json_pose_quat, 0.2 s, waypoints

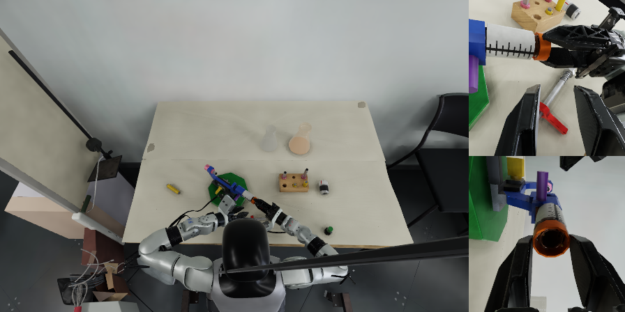R 281 -54 104, 63 78 -1, -6 6 100, 28. L 240 -3 117, 38 -83 -41, -77 -53 35, 27. Camera -96 17 1053, 53 1 -85, -3 -100 -3
{"right": {"position": [0.281, -0.054, 0.104], "rotation": [0.262, 0.211, 0.679, 0.652], "gripper": 0.028}, "left": {"position": [0.240, -0.003, 0.117], "rotation": [0.377, 0.782, -0.307, 0.390], "gripper": 0.027}}

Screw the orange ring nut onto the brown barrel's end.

{"right": {"position": [0.283, -0.054, 0.106], "rotation": [0.132, 0.335, 0.622, 0.695], "gripper": 0.000}, "left": {"gripper": 0.028}}
